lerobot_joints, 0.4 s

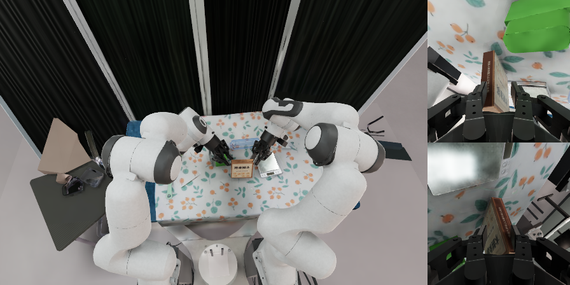R joints -45 35 35 -117 10 102 28, 415 -226 94, -57 55 -61, -81 -24 53, 35. L joints -16 29 -8 -116 -51 118 -106, 426 -99 98, -46 -60 -66, 88 -38 -27, 35. Camera -101 -4 1174, 51 -2 -86, -9 -100 -2
{"right_j1.pos": -45.2, "right_j2.pos": 34.6, "right_j3.pos": 35.2, "right_j4.pos": -117.2, "right_j5.pos": 9.9, "right_j6.pos": 102.2, "right_j7.pos": 28.4, "right_grip.pos": 41, "left_j1.pos": -15.8, "left_j2.pos": 29.1, "left_j3.pos": -7.6, "left_j4.pos": -116.3, "left_j5.pos": -50.6, "left_j6.pos": 117.6, "left_j7.pos": -105.9, "left_grip.pos": 41}

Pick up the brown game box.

{"right_j1.pos": -47.3, "right_j2.pos": 29.5, "right_j3.pos": 37.3, "right_j4.pos": -124.4, "right_j5.pos": 12.0, "right_j6.pos": 111.8, "right_j7.pos": 22.6, "right_grip.pos": 41, "left_j1.pos": -15.9, "left_j2.pos": 26.2, "left_j3.pos": -9.7, "left_j4.pos": -121.6, "left_j5.pos": -54.1, "left_j6.pos": 126.9, "left_j7.pos": -98.8, "left_grip.pos": 42}
